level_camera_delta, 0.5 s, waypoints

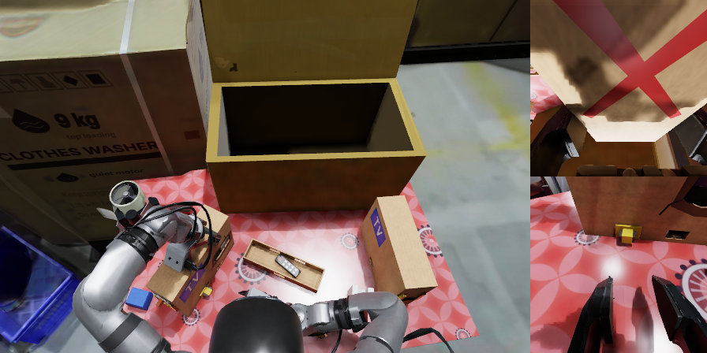R -71 865 186, -84 44 31, 33 -2 94, 38. L -153 741 323, 17 93 33, -88 0 47, 72. Camera 899, 0 83 55, 100 0 0

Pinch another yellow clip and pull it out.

R450503514499518508501 L500500500500500500459
